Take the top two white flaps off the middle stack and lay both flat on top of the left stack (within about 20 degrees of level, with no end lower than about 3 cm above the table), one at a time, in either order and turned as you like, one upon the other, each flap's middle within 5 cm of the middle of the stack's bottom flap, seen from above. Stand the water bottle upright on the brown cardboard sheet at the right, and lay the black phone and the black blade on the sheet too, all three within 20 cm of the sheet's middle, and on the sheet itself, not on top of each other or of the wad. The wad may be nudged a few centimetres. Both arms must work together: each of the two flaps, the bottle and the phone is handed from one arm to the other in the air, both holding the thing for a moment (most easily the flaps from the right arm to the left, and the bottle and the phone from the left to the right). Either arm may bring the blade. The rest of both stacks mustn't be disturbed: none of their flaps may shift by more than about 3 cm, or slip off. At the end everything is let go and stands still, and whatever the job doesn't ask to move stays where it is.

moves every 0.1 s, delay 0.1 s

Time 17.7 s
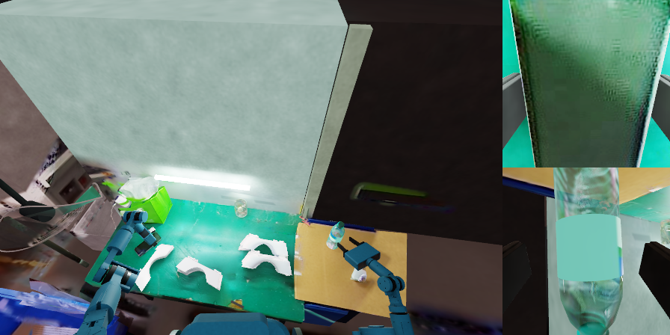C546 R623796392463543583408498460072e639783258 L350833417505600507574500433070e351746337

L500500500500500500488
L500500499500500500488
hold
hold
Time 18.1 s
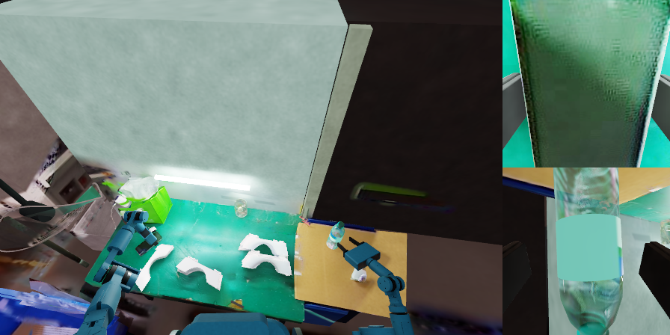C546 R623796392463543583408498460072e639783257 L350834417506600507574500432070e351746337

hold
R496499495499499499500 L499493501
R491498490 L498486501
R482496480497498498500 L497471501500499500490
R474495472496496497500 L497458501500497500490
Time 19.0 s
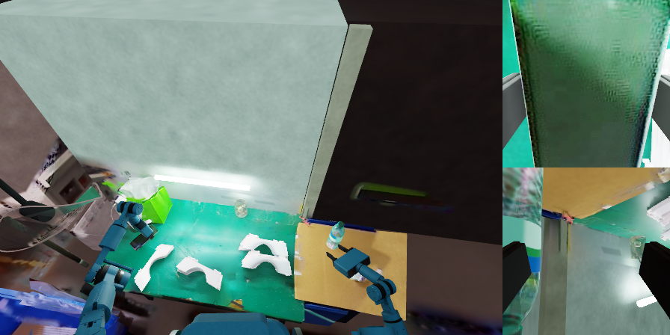C546 R598795379459557572414502449072e637784259 L352807416503600507583501444070e347744336

R437499497493492494500 L550490483501482500490
R437499498493492494500 L557496481501479500490
R437499496493492494500e466509547 L562499480500478500490
R436498495494493494500e459509546 L562498480500478500490e543531499
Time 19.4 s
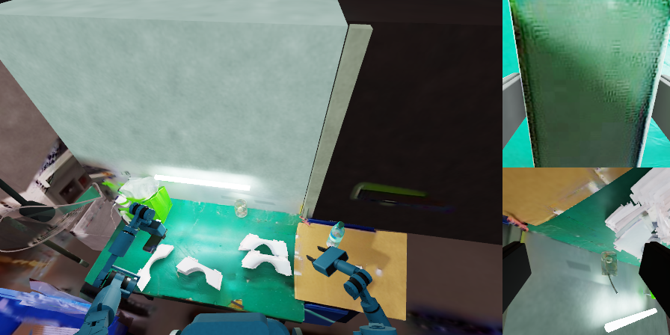C546 R572796377458569559420503440072e627787276 L375804408501600508597501474070e355753334

R435498494495493496500 L563498479500478499490e548529499
R436499492495493496500 L564498480500478499490
R437500489495494496500 L563498480500479500490
R436499488495494496500e442503527 L563497479501479499490
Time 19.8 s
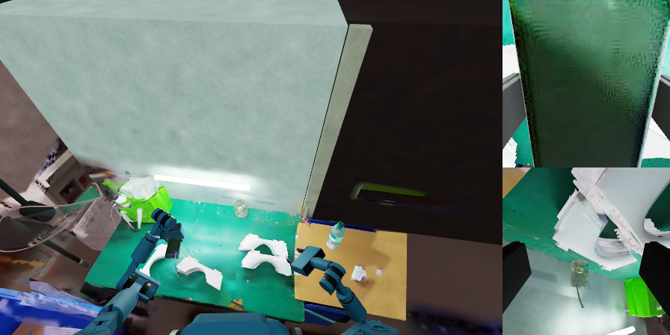C546 R546796373458576549426503432072e609789291 L401803400498600508600502509070e375763333

R436500487495495496500e437503521 L562497479501478499490
R435499486496495498500 L563497479500478499490
R437500485496495497500 L563497479500478499490
R438501485496495496500 L563497479500478500490
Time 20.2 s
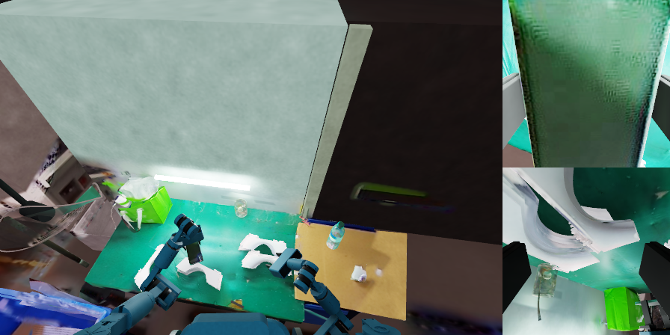C546 R519796367460582540431502427072e586788300 L426802391496600507590500543070e398768331

R438500486496495497500e449491511 L562497479500478500490
R438501486496495497500e452488510 L562497479500478499490e546494493
R445501487496496497500 L553497481499482499490e533492497
R454500490497496498500 L543497485500486500490
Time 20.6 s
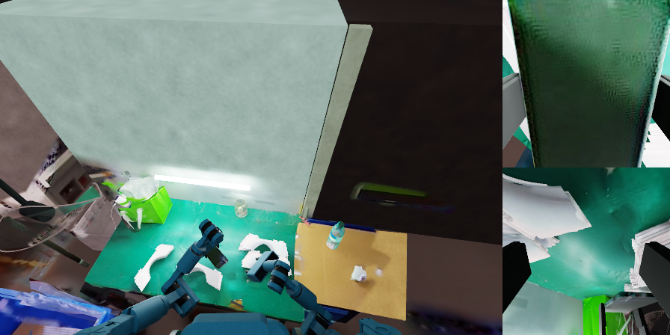C546 R495797361461586532437501423072e569784305 L451801382494600505571501570070e418767328

R469499493498497499500 L530498490500490500490
R480499495e498489517 L520499493500494500490
R491500498e506492516 L509499497500497500490e496496506
L502500499e493498506
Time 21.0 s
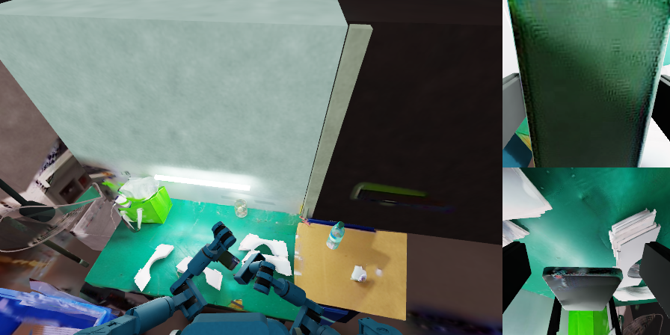C546 R485797359462587530438500421072e563780309 L460801378493600504563501577070e425765327

L498500501
hold
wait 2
R495503504
R491506507499500500500
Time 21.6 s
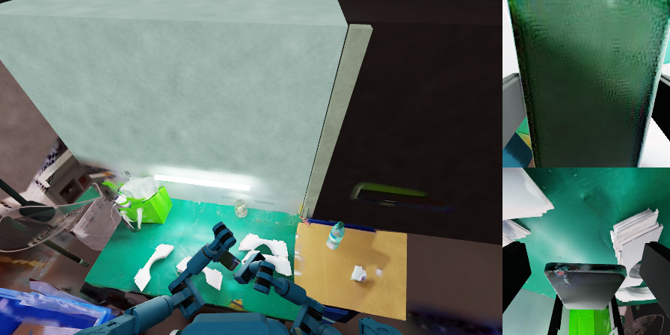C546 R485798359462588530438500422072e564779311 L460801378493600504563501577070e424765328

R488505508e503490516
R487502510e505487520
R488500513
R486500512
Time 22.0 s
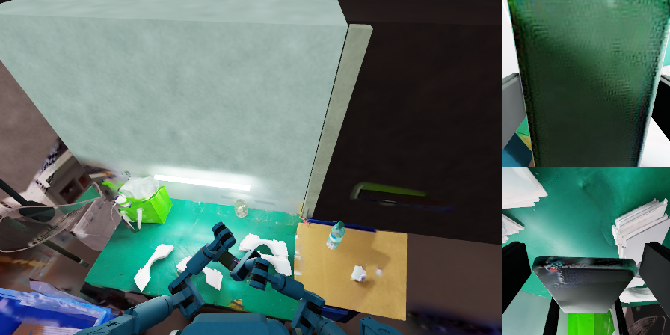C546 R480800363462588529438499421072e563775316 L459801379493600504563501578070e424765328

R482499514
R480499516e496480521
R483499514e500480523
R487499513
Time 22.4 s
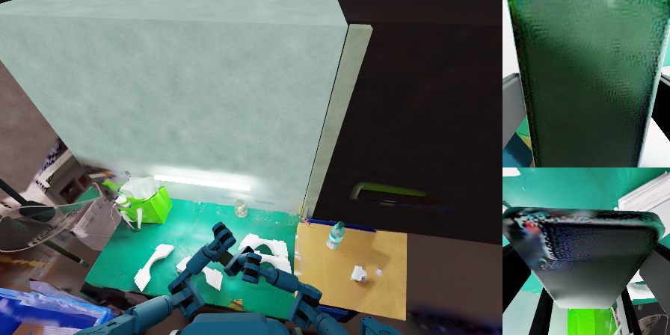C546 R472799369462588529438499421072e561770321 L459801379493600504562501578070e423765328

R493500507500500500486
R498500502500500500486e506491511
R499500500500500500488e508492511
R501499501501500500488
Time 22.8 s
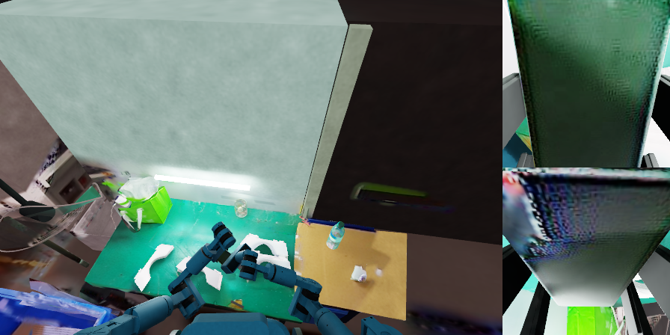C546 R470799371462588529438499421071e561767325 L459801379493600504563501578070e423765328

R500500500500500500488
hold
hold
hold
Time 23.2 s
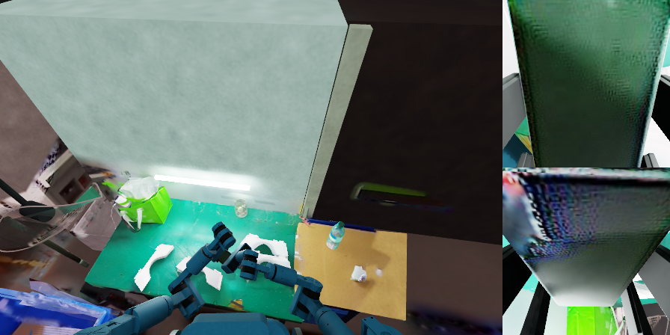C546 R470799371462588529438499421071e562766326 L459801379493600504562501578070e423765328

hold
L501500500500500500514
L500500500
L500492500e490493511
